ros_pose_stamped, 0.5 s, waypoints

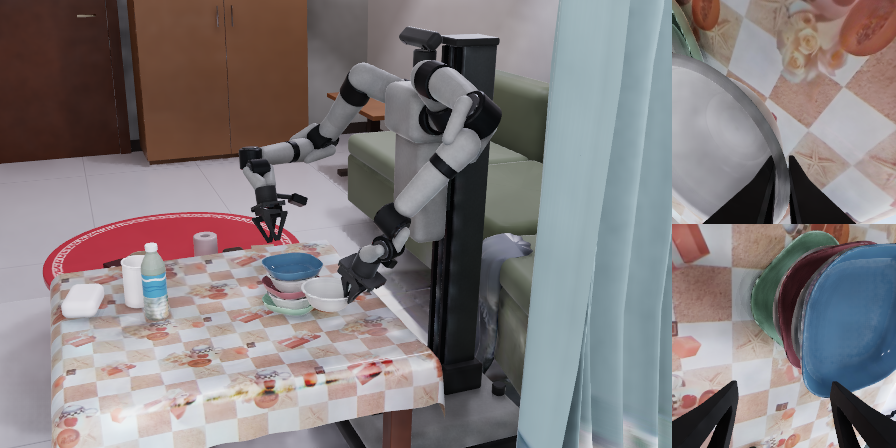R 396 -31 161, -2 42 -91, -10 90 42, 59. L 302 285 111, 22 -37 -90, -43 79 -43, 8. Camera 881 1759 873, -33 -88 -34, -94 35 0
right_pose: {position: {x: 0.3961, y: -0.0314, z: 0.1614}, orientation: {x: -0.052, y: 0.976, z: 0.213, w: 0.001}}
right_gripper: {position: 0.0589}
left_pose: {position: {x: 0.3018, y: 0.2852, z: 0.1113}, orientation: {x: -0.244, y: 0.945, z: -0.210, w: 0.064}}
left_gripper: {position: 0.0082}

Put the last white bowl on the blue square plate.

right_pose: {position: {x: 0.3964, y: -0.0363, z: 0.1627}, orientation: {x: -0.055, y: 0.975, z: 0.214, w: -0.003}}
right_gripper: {position: 0.0600}
left_pose: {position: {x: 0.2978, y: 0.2827, z: 0.1423}, orientation: {x: -0.248, y: 0.944, z: -0.208, w: 0.057}}
left_gripper: {position: 0.0000}
